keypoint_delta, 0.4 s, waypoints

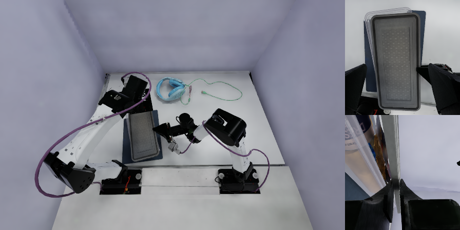R -99 753 343, -97 12 -23, -12 -99 1, 9. L -174 599 394, -13 76 64, 98 1 20, 95. Camera 846, 0 86 51, 100 0 0

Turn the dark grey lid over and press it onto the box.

R510474501499493501501512501 L500500500505499501496500499
